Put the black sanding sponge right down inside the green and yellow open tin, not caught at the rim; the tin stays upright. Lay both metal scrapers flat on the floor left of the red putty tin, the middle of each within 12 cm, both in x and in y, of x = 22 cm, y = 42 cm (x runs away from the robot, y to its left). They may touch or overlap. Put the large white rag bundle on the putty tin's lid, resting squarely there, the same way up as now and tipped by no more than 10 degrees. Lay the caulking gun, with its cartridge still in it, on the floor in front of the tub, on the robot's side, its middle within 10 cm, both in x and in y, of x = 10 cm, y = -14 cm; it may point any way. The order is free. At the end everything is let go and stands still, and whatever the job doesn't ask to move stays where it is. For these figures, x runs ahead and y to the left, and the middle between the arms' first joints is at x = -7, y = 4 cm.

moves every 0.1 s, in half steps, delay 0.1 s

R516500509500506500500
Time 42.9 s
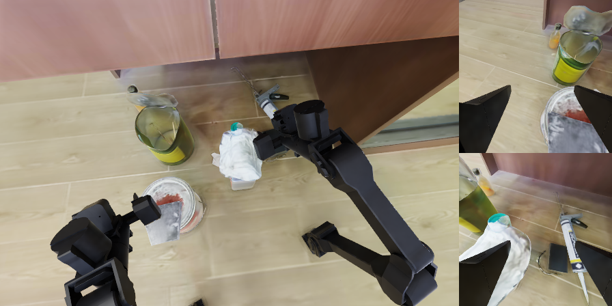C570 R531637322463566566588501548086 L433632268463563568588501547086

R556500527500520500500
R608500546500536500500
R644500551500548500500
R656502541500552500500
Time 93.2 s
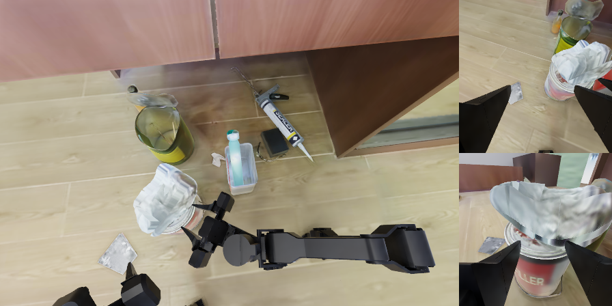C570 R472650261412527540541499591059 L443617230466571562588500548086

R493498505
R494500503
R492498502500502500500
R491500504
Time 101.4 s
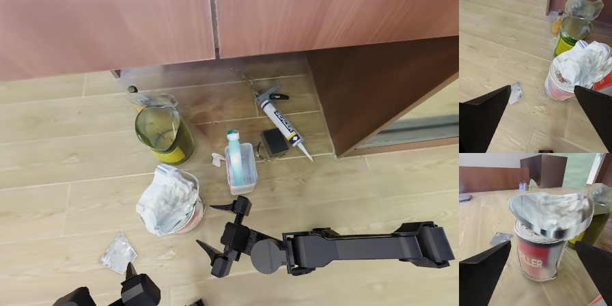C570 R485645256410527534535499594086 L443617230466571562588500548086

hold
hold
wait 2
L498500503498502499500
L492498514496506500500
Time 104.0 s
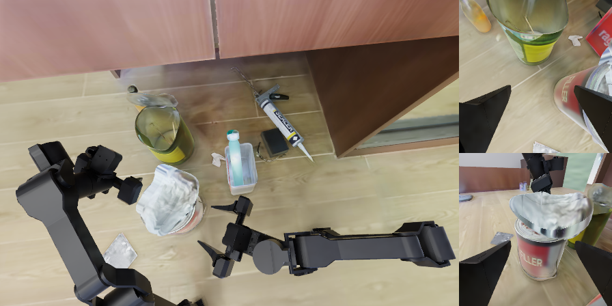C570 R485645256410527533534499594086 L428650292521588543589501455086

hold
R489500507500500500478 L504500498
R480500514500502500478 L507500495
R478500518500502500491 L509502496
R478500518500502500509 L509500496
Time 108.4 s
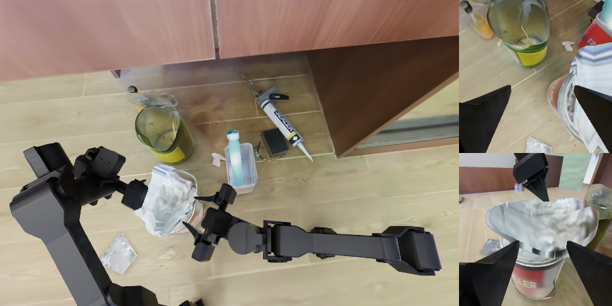C570 R474644264411527537538500592064 L434641288518587546590504457086

L509496496
L509498496
L509498496
L506498497
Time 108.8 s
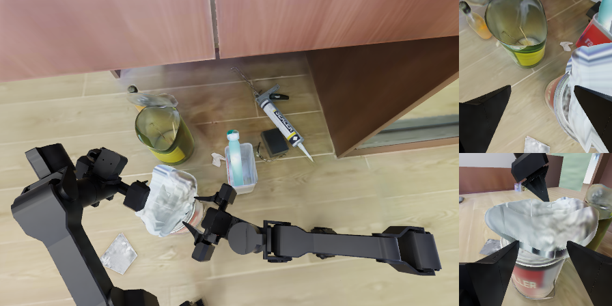C570 R474644264411527537538500592064 L436640287518587546590504457086

L504498498
L510492494
L519486490
L516490493
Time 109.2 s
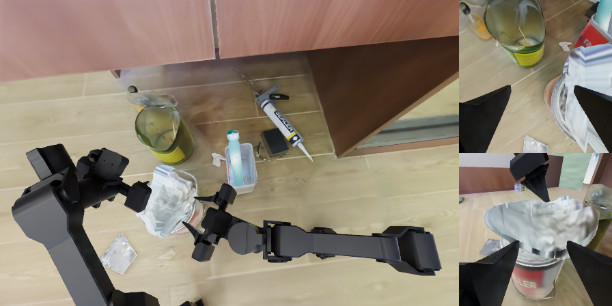C570 R474644264411527537538500592064 L438639286518587546590504457086

L506496497
hold
hold
hold
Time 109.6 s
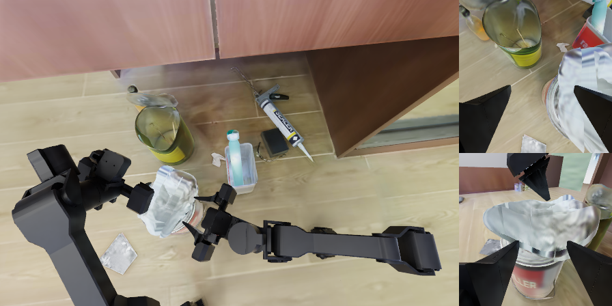C570 R474644264411527537538500592064 L439638285518587546590504457086

hold
L487490502505498503500
L477476503509496505500
L471468506509494508500
L473466507508494507500
L484482504505498503500
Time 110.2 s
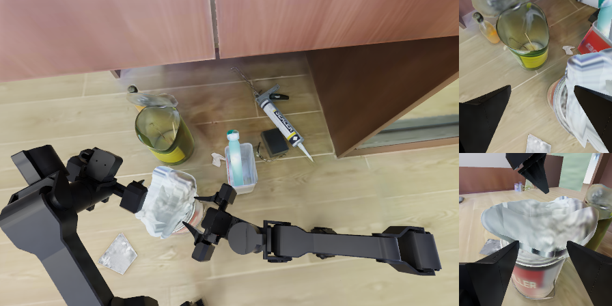C570 R474644264411527537538500592064 L435633286514585551591509460086

L493496500
hold
hold
hold
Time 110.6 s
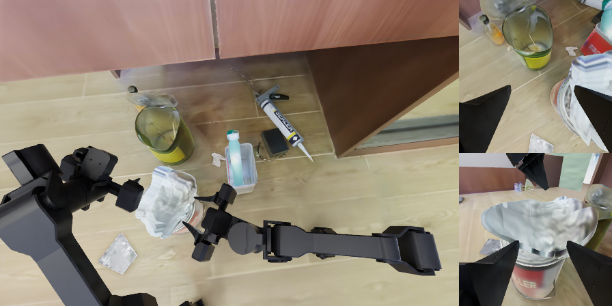C570 R474644264411527537538500592064 L433632286513585552591510461086

hold
hold
R508500498500502500522
R517500494500502500522
R520502493500500500511
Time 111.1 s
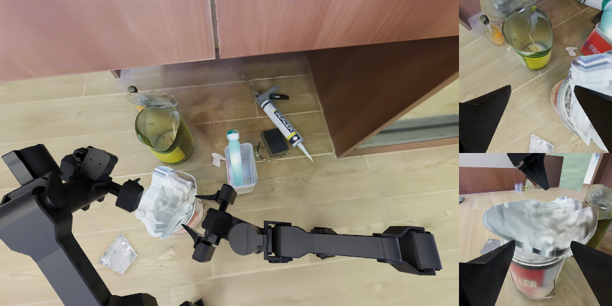C570 R475644264411527537538500592081 L433632286513585552591511461086

R519502495
R518502497
R516500496
R512502495
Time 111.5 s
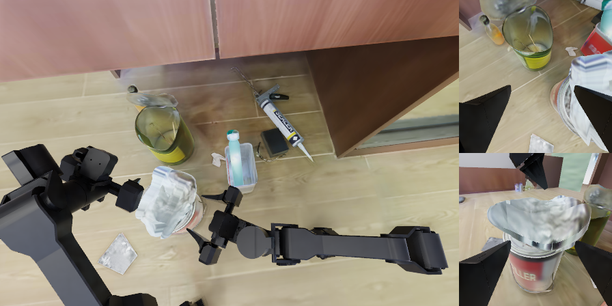C570 R479644263411527537538499592086 L433632286513585552591511461086

R511500497
R511502497
R513500498
R510502499
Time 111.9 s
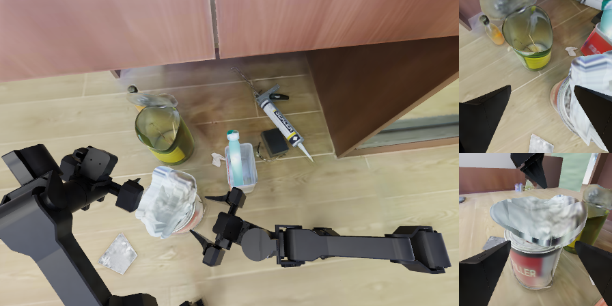C570 R481644262411527537538499592086 L434632286513585552591511461086

R510500499
R508500498500498500500
R510500499
R510504499
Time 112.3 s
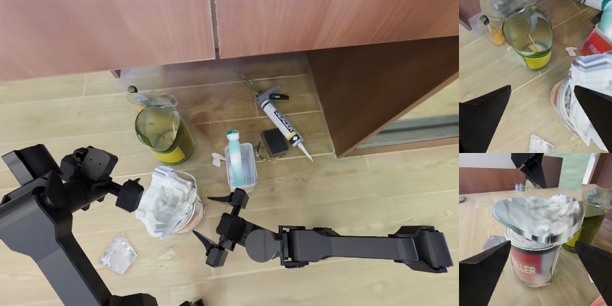C570 R483644262411527536538500593086 L434632286513585552591511461086

R509502496
R509500496
R511502497
R510502499
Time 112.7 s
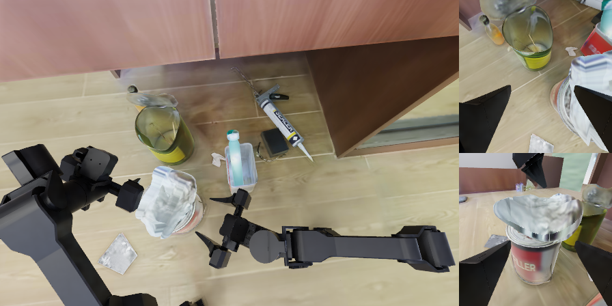C570 R484644261411527536537499593086 L434632286513585552591511461086

R507502500
R504502500
hold
hold
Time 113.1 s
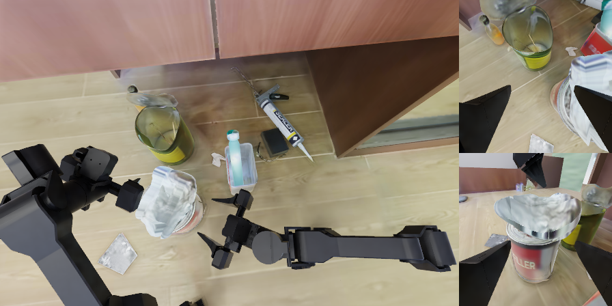C570 R485644261411527536537499593086 L434632286513585552591511461086

hold
L511498497500500500476
L521496491498500499476
L529494489500500500489
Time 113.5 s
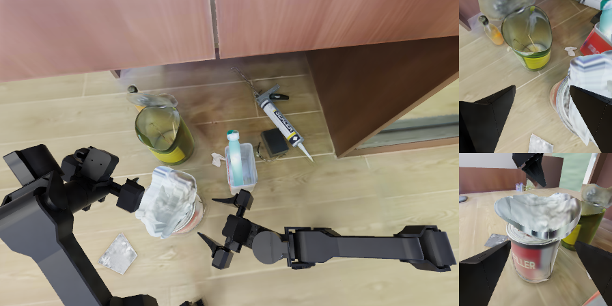C570 R485644261411527536537499593086 L435632286513585552591511460063

L526496492500500500509
L524498491
L527496490498500499500
L528498488498500496500
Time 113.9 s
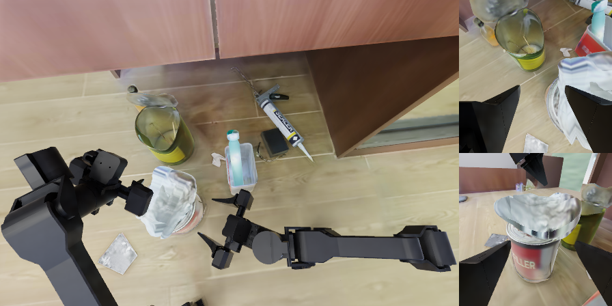C570 R486644261411527536537499593086 L440631284513585552591510460061

L528498488
L529498486498502499500
L528496488
L521496491
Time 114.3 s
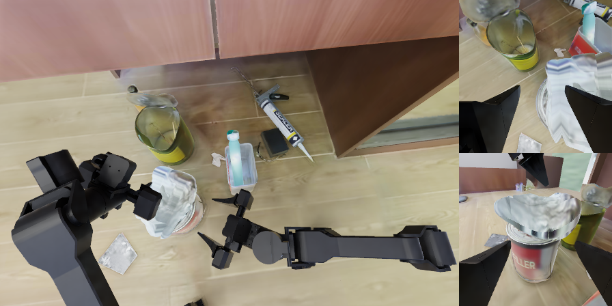C570 R486644261411527536537499593086 L446630282515585550591509459061

L520500489499502497500
L523500488498502496500
L523500488
L523498488498502499500
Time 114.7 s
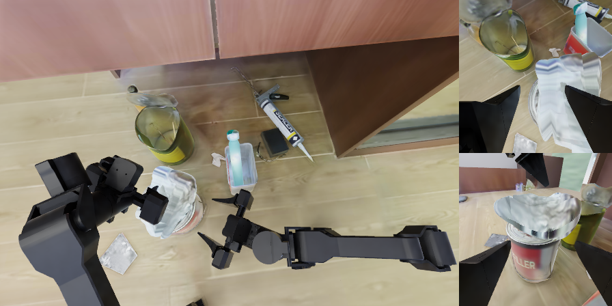C570 R486644261411527536537499593086 L451630279517585549590506458061

L518502489497502498500
L518502492
L517500491
L514500492499500497500
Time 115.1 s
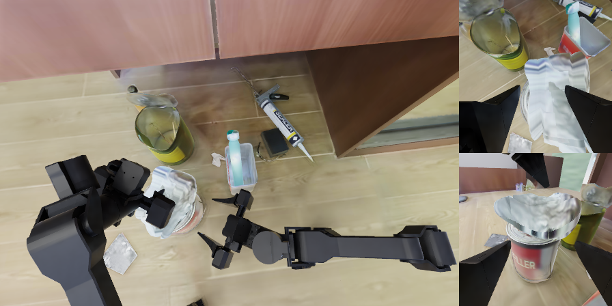C570 R486644261411527536537499593086 L454630277518586548590505457061

L513500494
L512500495
L510502494498500499500
L505504496
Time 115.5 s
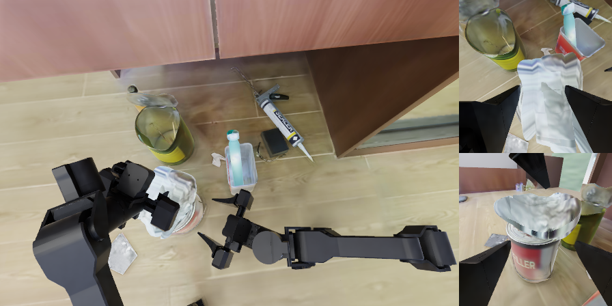C570 R486644261411527536537499593086 L457630276519586547590504457061

L506506497498500499500
L507506495
L509504496497500498500
L506504497
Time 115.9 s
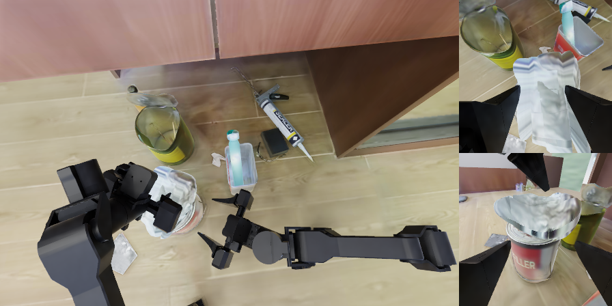C570 R486644261411527536537499593086 L458631275520586546590503457061

L506504497
L506506497499500497500
L506506497499500497500
L507504495498498499500
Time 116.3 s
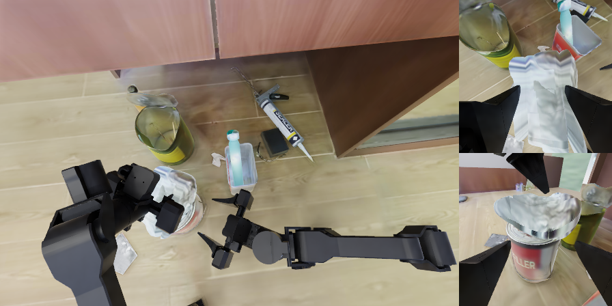C570 R486644261411527536537499593086 L459632275521587545590501457061

L507506495
L506502497498500499500
hold
hold
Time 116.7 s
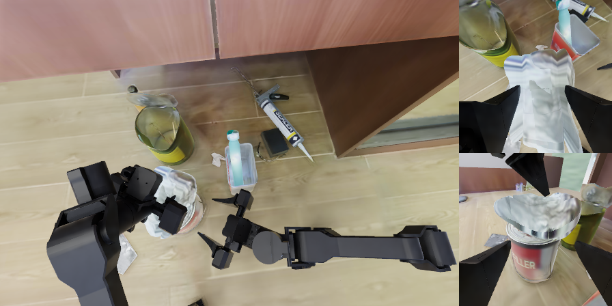C570 R486644261411527536537499593086 L461633274521587545590500457061

hold
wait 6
L500510500
L500518500
L499522502
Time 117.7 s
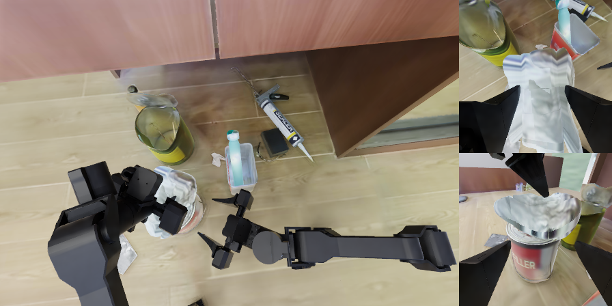C570 R486644261411527536537499593086 L461634274521587544590500457061

L500518500
L500516500
L500510500
L500508500500500500525
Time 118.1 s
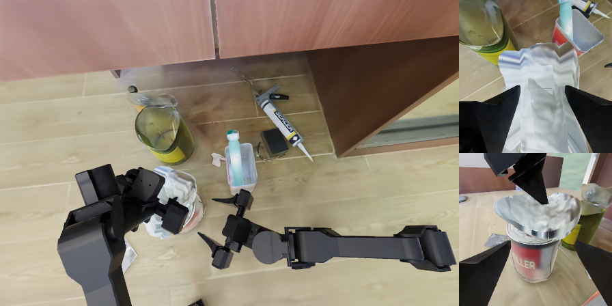C570 R486644261411527536537499593086 L461638274521587544590500457061

L500508500500500500525
L499512502500500500514
L499510502
L498508499
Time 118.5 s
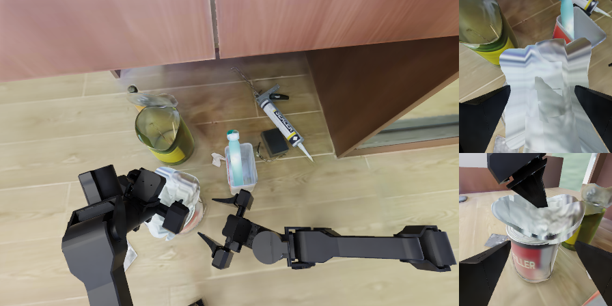C570 R486644261411527536537499593086 L460640274521587544590499457087

L501510498
L500508500
L500508500
L500508500
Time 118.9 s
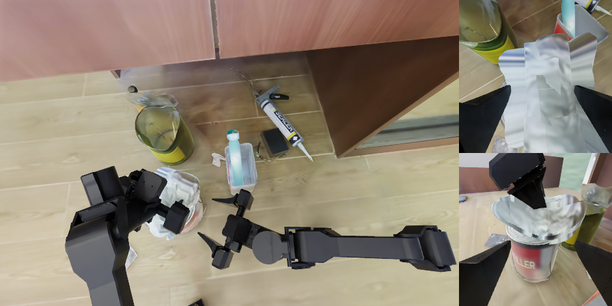C570 R486644261411527536537499593086 L460642274521587544590499457086

L500508500
L500510500
L499510502
L498510499
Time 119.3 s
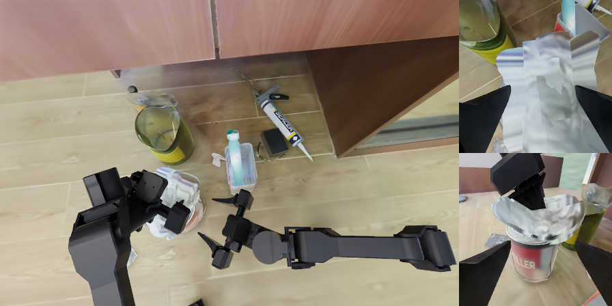C570 R486644261411527536537499593086 L461643274522587545590500457086

L498512499
L500510500
L500506500
hold
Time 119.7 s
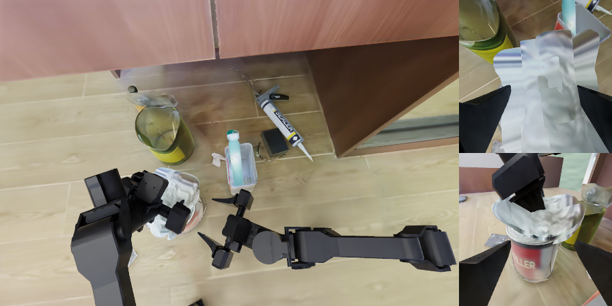C570 R486644261411527536537499593086 L461644274522587545590499457086

hold
hold
L501482498
L501464498
L499436497504500500500
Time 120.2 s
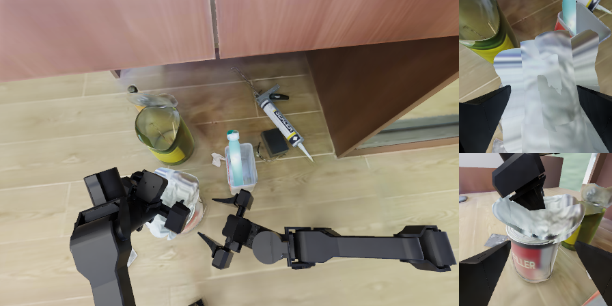C570 R486644261411527536537499593086 L460643274521587544590499457086

L498420496508500502500
L495428497510500503500
L494442499511500504500
L496470500508500502500
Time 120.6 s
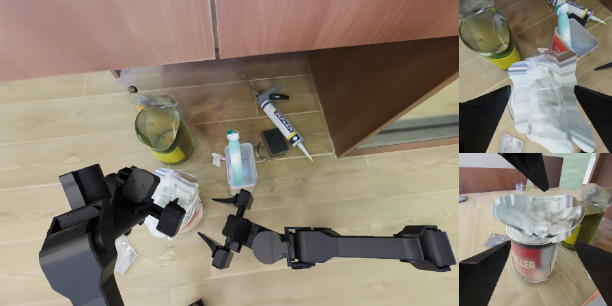C570 R486644261411527536537499593086 L459628274519585549590504457086

L500488500
hold
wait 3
L500504500
L500520496500496496500
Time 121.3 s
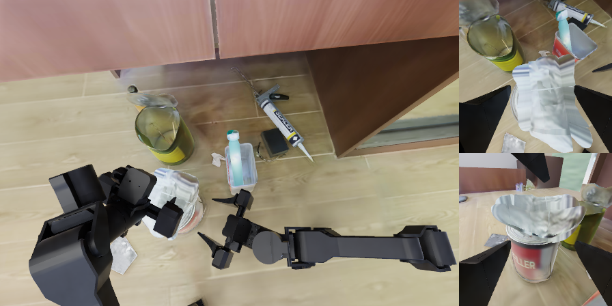C570 R486644261411527536537499593086 L459627274519584550590504457086

L500540493501492491500
L500554488500490488500
L502560485499490490500
L503556483501492491500
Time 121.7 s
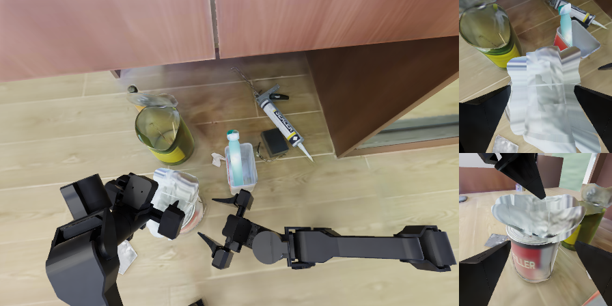C570 R486644261411527536537499593086 L459635272522583551592499462086

L503538488500494493500
L500514496
hold
hold
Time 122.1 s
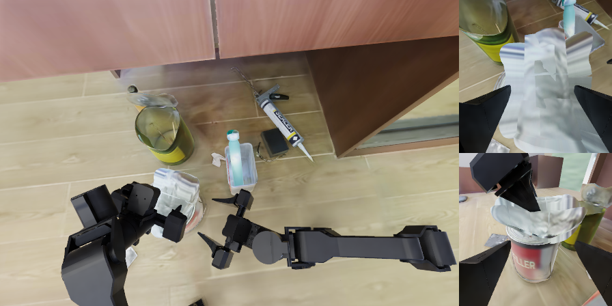C570 R486644261411527536537499593086 L460641270523583551594496465086

hold
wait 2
L500500500500500500460
L500500500500500500460
L502502501500500500460
